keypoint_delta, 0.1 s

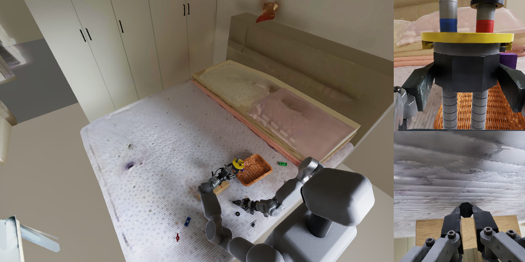R 284 1483 671, -70 59 40, -50 0 -87, 16. L 286 1270 845, 78 0 63, 62 13 -77, 64. Camera 1495, 0 73 69, 100 0 0

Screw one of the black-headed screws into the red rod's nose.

R500492500493499486508499513 L500500500488497515512503485
